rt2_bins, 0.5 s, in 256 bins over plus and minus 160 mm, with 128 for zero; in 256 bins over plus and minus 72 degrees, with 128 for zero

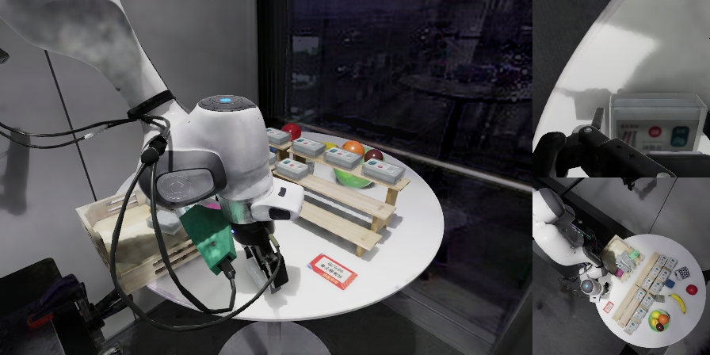R 473 -184 12, 13 -2 -99, 23 97 1, 83. Camera 200 -490 453, 60 64 -49, 73 -69 -1

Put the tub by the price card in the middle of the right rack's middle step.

0 128 128 128 128 128 129 128
